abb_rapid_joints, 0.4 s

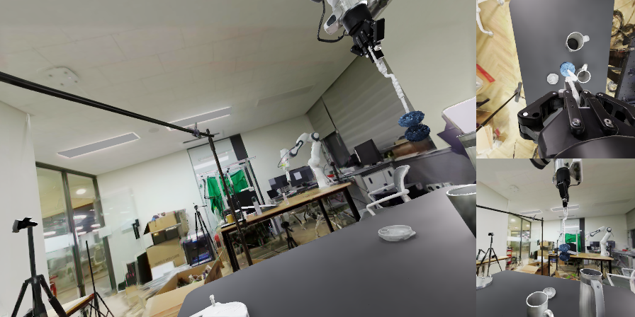R joints -4 1 -11 -89 -1 96 -107, 565 -156 551, 10 -6 -99, -99 -3 -10, 15. Camera 15 395 268, 98 -3 20, 4 -94 -33
MoveAbsJ [-4.4,1.5,-10.8,-89.2,-1.1,96.1,-106.9], vmax, fine, tool0;
g_MoveTo 14.5;

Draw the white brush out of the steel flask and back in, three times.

MoveAbsJ [1.3,5.5,-5.2,-83.5,-1.9,93.1,-95.3], vmax, fine, tool0;
g_MoveTo 0.2;
